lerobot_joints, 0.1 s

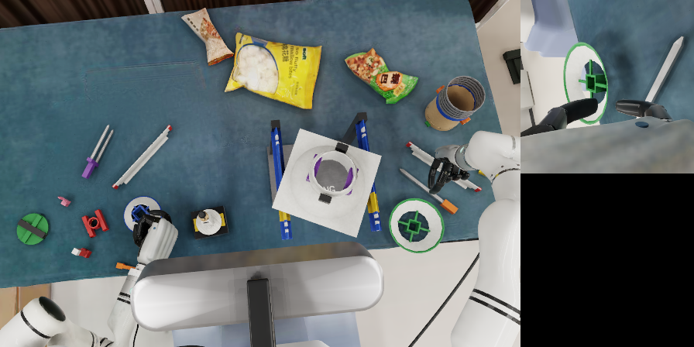R joints 61 -65 -12 -44 -26 -41 -3, 355 -439 64, -60 46 -65, 61 -27 -75, 19, tips 2 101 116, -13 120 146, -18 69 92, -34 75 80, -50 77 69. L joints -41 -100 25 -85 64 94 98, 362 256 50, 60 47 -65, 61 -79 -1, 39, tips -1 95 122, 17 129 147, 20 69 88, 37 74 78, 53 78 69. Camera 199 -6 1119, 22 -3 -97, -11 -99 0
{"right_j1.pos": 61.1, "right_j2.pos": -65.5, "right_j3.pos": -11.6, "right_j4.pos": -44.1, "right_j5.pos": -25.7, "right_j6.pos": -41.3, "right_j7.pos": -3.4, "right_grip.pos": 18, "right_thumb_x.pos": 1.9, "right_thumb_y.pos": 101.4, "right_thumb_z.pos": 116.1, "right_index_x.pos": -12.6, "right_index_y.pos": 119.9, "right_index_z.pos": 145.6, "right_middle_x.pos": -17.9, "right_middle_y.pos": 69.4, "right_middle_z.pos": 92.4, "right_ring_x.pos": -34.4, "right_ring_y.pos": 74.8, "right_ring_z.pos": 80.5, "right_little_x.pos": -50.5, "right_little_y.pos": 76.9, "right_little_z.pos": 68.9, "left_j1.pos": -40.8, "left_j2.pos": -100.5, "left_j3.pos": 25.4, "left_j4.pos": -85.4, "left_j5.pos": 64.2, "left_j6.pos": 94.2, "left_j7.pos": 98.3, "left_grip.pos": 37, "left_thumb_x.pos": -0.7, "left_thumb_y.pos": 94.5, "left_thumb_z.pos": 122.5, "left_index_x.pos": 16.6, "left_index_y.pos": 129.3, "left_index_z.pos": 146.7, "left_middle_x.pos": 20.5, "left_middle_y.pos": 68.8, "left_middle_z.pos": 87.6, "left_ring_x.pos": 37.1, "left_ring_y.pos": 73.9, "left_ring_z.pos": 77.9, "left_little_x.pos": 53.2, "left_little_y.pos": 77.6, "left_little_z.pos": 69.1}

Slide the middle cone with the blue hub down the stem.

{"right_j1.pos": 61.1, "right_j2.pos": -65.5, "right_j3.pos": -11.6, "right_j4.pos": -44.1, "right_j5.pos": -25.7, "right_j6.pos": -41.3, "right_j7.pos": -3.4, "right_grip.pos": 16, "right_thumb_x.pos": 1.9, "right_thumb_y.pos": 101.4, "right_thumb_z.pos": 116.2, "right_index_x.pos": -12.6, "right_index_y.pos": 120.0, "right_index_z.pos": 145.6, "right_middle_x.pos": -17.9, "right_middle_y.pos": 69.4, "right_middle_z.pos": 92.4, "right_ring_x.pos": -34.4, "right_ring_y.pos": 74.8, "right_ring_z.pos": 80.5, "right_little_x.pos": -50.5, "right_little_y.pos": 76.9, "right_little_z.pos": 68.9, "left_j1.pos": -40.0, "left_j2.pos": -101.8, "left_j3.pos": 25.5, "left_j4.pos": -83.3, "left_j5.pos": 64.6, "left_j6.pos": 94.6, "left_j7.pos": 98.3, "left_grip.pos": 43, "left_thumb_x.pos": -0.8, "left_thumb_y.pos": 94.8, "left_thumb_z.pos": 122.1, "left_index_x.pos": 16.6, "left_index_y.pos": 128.8, "left_index_z.pos": 146.7, "left_middle_x.pos": 20.5, "left_middle_y.pos": 68.8, "left_middle_z.pos": 87.6, "left_ring_x.pos": 37.1, "left_ring_y.pos": 73.9, "left_ring_z.pos": 77.9, "left_little_x.pos": 53.2, "left_little_y.pos": 77.6, "left_little_z.pos": 69.1}
